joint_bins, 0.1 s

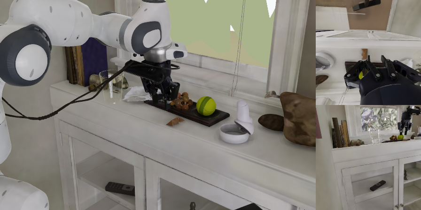R joints 1 -3 -16 -109 3 117 -1, 577 -140 65, 18 1 -98, 23 97 5, 47. Camera -492 -622 550, 84 39 -38, 42 -91 0

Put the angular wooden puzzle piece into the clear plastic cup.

127 131 127 131 128 125 127 136
